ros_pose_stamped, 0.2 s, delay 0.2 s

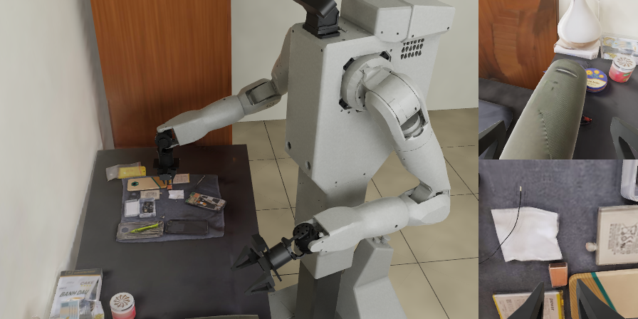R 416 -520 49, -1 0 -100, 93 -36 0, 27. L 439 246 245, 92 -1 -38, -2 -100 -1, 89. Base. Camera 847 1132 1306, -34 -75 -56, -91 41 0
right_pose: {position: {x: 0.4164, y: -0.5197, z: 0.0494}, orientation: {x: -0.824, y: -0.567, z: 0.003, w: 0.001}}
right_gripper: {position: 0.0273}
left_pose: {position: {x: 0.4391, y: 0.2456, z: 0.2452}, orientation: {x: -0.831, y: 0.011, z: -0.557, w: 0.001}}
left_gripper: {position: 0.0891}
base: {forward: 0.0000, left: 0.0000, turn_left: 0.000}

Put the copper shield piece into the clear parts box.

right_pose: {position: {x: 0.4127, y: -0.5243, z: 0.0388}, orientation: {x: -0.827, y: -0.562, z: 0.004, w: 0.000}}
right_gripper: {position: 0.0263}
left_pose: {position: {x: 0.4392, y: 0.2457, z: 0.2451}, orientation: {x: -0.830, y: 0.011, z: -0.557, w: 0.001}}
